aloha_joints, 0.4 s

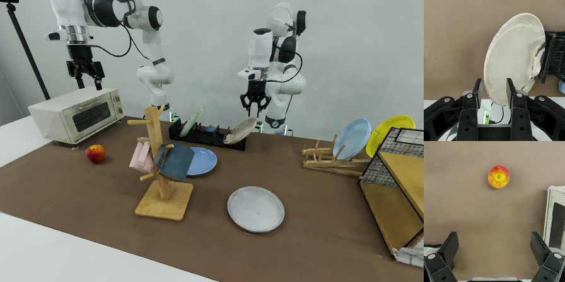R joints 2 -2 2 -103 1 104 7, 567 -356 308, 6 2 -100, -6 -100 -3, 88. L joints -5 -41 -17 -155 -12 115 -10, 307 275 168, -1 0 -100, -1 -100 0, 36. Camera 1190 318 529, -83 -23 -51, -27 96 0
[-0.085, -0.713, -0.300, -2.713, -0.212, 2.001, -0.167, 0.40, 0.028, -0.032, 0.030, -1.799, 0.025, 1.823, 0.118, 1.00]

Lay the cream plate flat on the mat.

[-0.065, -0.732, -0.316, -2.729, -0.181, 1.996, -0.193, 0.40, 0.028, -0.032, 0.030, -1.799, 0.025, 1.823, 0.118, 1.00]
